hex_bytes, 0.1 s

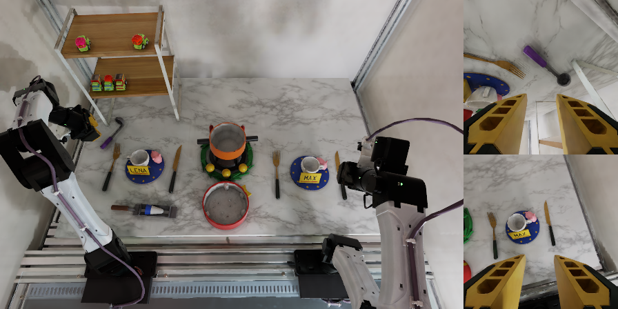R 345 652 316, 12 84 53, 97 0 -22, 37. L -470 755 537, 30 91 29, -44 -13 89, 37. Camera 850, 1 86 50, 100 -1 0

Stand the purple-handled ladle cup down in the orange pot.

8008008008008008009648088058037E0816852984
